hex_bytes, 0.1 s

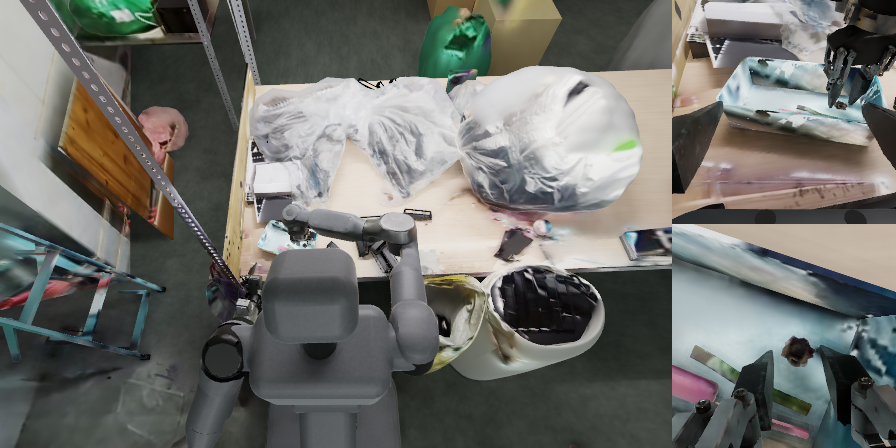R -157 1320 681, -1 99 16, 100 0 8, 34. L -270 1204 538, 16 27 95, 99 -1 -16, 88. Camera 1339, -2 86 51, 100 2 0

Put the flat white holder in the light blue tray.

80480578F8008008009DD800800800800800800000
